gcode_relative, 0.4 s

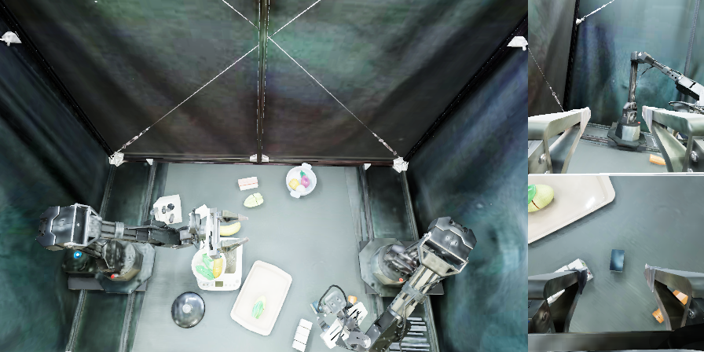R -160 -223 122, 40 33 -86, 61 -79 -1, 59. L 58 39 281, 10 -96 25, -99 -7 14, 60. Camera -218 4 1217, 43 -2 -90, 1 -100 3

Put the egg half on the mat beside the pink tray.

T1 G91 G1 X33.2 Y3.0 Z0.3 A-0.5 B2.5 C-1.7 S46.2
